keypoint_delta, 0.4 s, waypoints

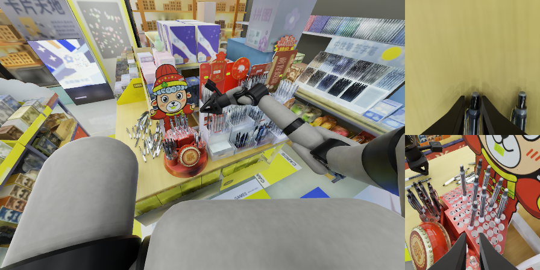R 6 345 515, -84 53 10, 13 1 99, 11. L -412 663 358, -5 99 13, 95 0 31, 14. Base. Camera 676, 1 71 71, 100 -2 0

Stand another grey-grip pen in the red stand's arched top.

R500500500500500496501500505 L498499500486500497512500506 B500500500
